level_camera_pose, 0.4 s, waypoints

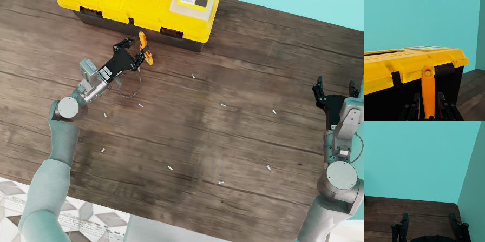R 378 1070 321, 14 27 95, 99 0 -14, 70. L -114 1184 469, 75 -17 64, 65 1 -76, 31. Camera 1325, 0 98 21, 100 0 0
R595767330514527595599500486070 L471796367575483564565501424031

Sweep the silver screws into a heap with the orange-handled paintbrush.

L469796367575485564565501424000
